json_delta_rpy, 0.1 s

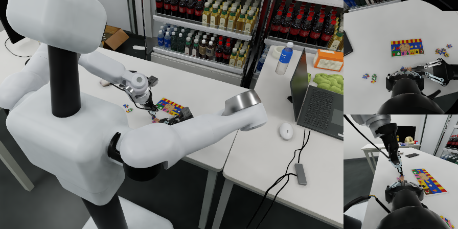R 471 5 9, 21 84 -49, 97 -24 0, 10. L 481 49 13, 26 -5 -96, -20 -98 0, 3. Camera -308 -466 978, 62 32 -71, 46 -89 0

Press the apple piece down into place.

{"left": {"position": {"x": -1.9, "y": 15.7, "z": 2.6}, "rotation": {"roll": 0.2, "pitch": 0.5, "yaw": -2.9}, "grip": 0.28}}
